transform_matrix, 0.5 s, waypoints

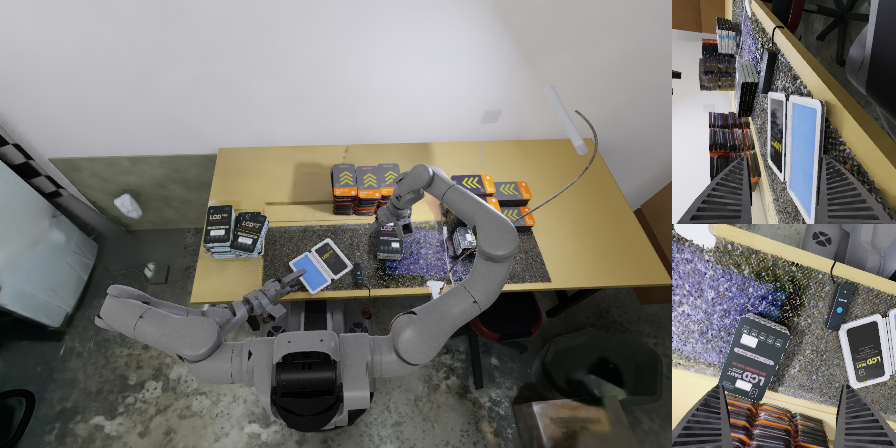R 523 -272 213, 20 6 -98, -29 96 0, 119. L 401 53 62, 59 -70 -41, -25 32 -91, 74. Camera -170 -43 1379, 53 -3 -85, -5 -100 1
right matrix: -0.937 -0.288 0.198 0.523 -0.282 0.958 0.059 -0.272 -0.207 -0.001 -0.978 0.213; gripper: 0.119
left matrix: -0.769 -0.255 0.586 0.401 -0.639 0.321 -0.699 0.053 -0.010 -0.912 -0.410 0.062; gripper: 0.074

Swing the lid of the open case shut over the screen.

right matrix: -0.937 -0.288 0.199 0.523 -0.282 0.958 0.058 -0.271 -0.207 -0.001 -0.978 0.213
left matrix: -0.769 -0.257 0.585 0.401 -0.639 0.309 -0.705 0.057 0.000 -0.916 -0.402 0.050
